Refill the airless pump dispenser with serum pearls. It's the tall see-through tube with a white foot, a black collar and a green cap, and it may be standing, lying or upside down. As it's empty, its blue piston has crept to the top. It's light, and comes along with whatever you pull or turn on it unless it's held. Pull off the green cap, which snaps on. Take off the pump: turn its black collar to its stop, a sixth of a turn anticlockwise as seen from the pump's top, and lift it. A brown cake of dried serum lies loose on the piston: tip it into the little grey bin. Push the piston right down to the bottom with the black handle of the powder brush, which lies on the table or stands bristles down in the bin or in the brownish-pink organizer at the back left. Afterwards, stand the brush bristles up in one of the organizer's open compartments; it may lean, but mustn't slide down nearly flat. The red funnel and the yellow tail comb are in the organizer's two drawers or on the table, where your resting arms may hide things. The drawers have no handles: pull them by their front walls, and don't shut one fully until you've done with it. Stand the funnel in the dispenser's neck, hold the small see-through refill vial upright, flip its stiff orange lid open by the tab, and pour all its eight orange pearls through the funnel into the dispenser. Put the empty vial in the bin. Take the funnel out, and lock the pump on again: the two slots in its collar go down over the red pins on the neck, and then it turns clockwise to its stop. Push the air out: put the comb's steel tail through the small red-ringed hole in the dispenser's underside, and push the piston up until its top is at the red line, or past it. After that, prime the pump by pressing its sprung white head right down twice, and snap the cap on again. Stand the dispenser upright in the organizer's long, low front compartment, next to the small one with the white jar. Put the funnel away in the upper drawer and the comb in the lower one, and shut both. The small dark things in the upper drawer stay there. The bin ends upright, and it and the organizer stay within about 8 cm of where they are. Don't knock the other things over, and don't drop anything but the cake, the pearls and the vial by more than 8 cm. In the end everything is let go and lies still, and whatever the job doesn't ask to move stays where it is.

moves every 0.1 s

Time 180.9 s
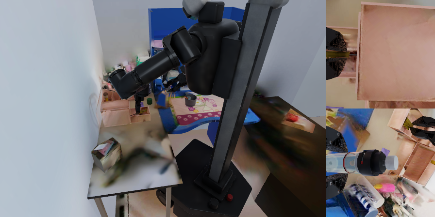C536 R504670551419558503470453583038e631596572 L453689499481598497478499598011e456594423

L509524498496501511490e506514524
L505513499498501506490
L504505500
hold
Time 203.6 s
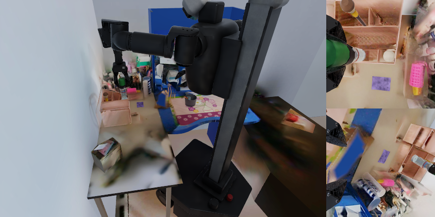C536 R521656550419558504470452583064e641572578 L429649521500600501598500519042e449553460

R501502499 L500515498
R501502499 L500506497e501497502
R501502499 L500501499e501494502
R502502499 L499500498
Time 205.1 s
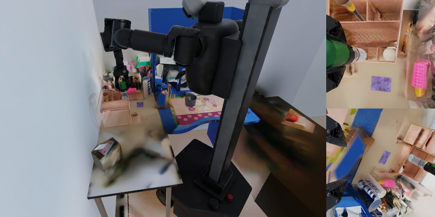C536 R522657550419559504470453583064e641572578 L429655521501600501598499519042e450552462

L500507498
L501508500
L500507499
L499506498
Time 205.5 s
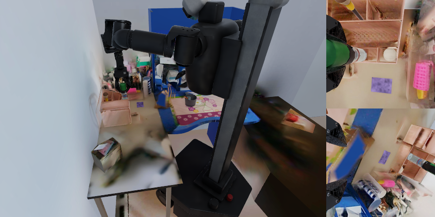C536 R522657550419559504470453583064e641572578 L429657521500600500598500519042e450552462

L500507499e501498503
L500507499e502497503
L499503498
hold
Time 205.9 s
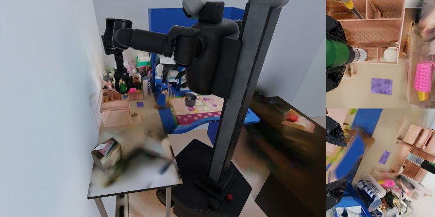C536 R522657550419559504470453583064e641572578 L429659520500600500598500519042e450552463

hold
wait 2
L500510500
L499520500
L500526498
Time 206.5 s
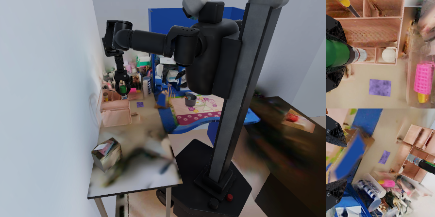C536 R522657550419559504470453583064e641572578 L429663521500600501598500519042e451554464

L501526498
L501520498
L501515497
L500508499
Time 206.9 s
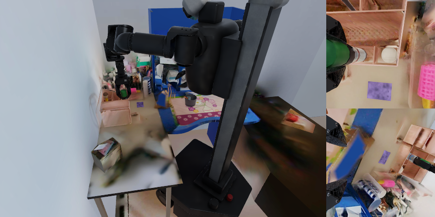C536 R522657550419559504470453583064e641572578 L429670520500600501598500519042e451558465

L500504499
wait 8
L500502500
L500502500500500500517
L501501500500500500517
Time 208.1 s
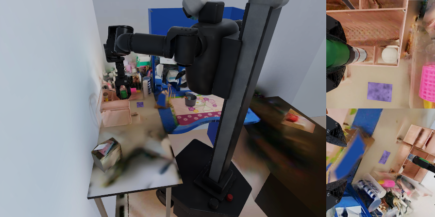C536 R522657550419559504470453583064e641572578 L429671520500600500598500519047e451559465

L500500500500500500515
L500500500500500500507
hold
hold
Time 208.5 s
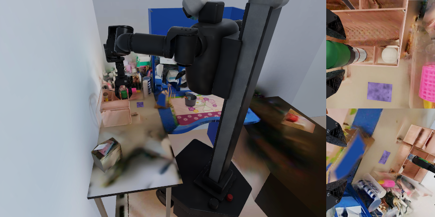C536 R522657550419559504470453583064e641572578 L429671520500600500598500519057e451558465

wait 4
L501483500
L501466500
L498456503
L498456502
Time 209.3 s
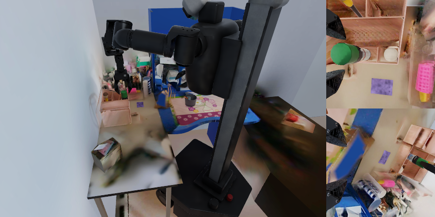C536 R522657550419559504470453583064e641572578 L430659520501600500598499519057e450552463

L498464501
L498471502
L500485501
L500494501
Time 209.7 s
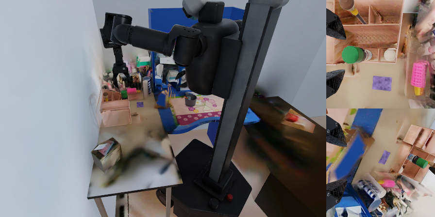C536 R522657550419559504470453583064e641572578 L429650521500600501598500519057e450547462

hold
hold
hold
hold
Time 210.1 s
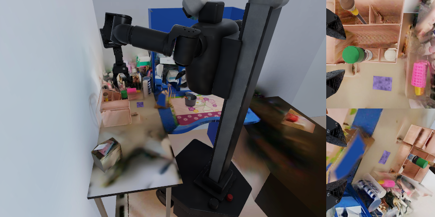C536 R522657550419559504470453583064e641572578 L429650520500600500598500519057e450547462

hold
hold
hold
hold
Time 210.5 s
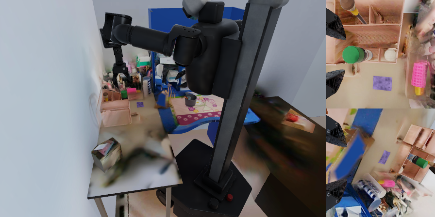C536 R522657550419559504470453583064e641572578 L429650520500600500598500519057e450547462

hold
hold
hold
hold
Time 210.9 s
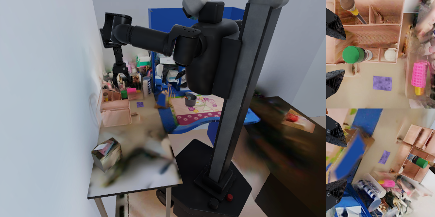C536 R522657550419559504470453583064e641572578 L429650520500600500598500519057e450547462

done
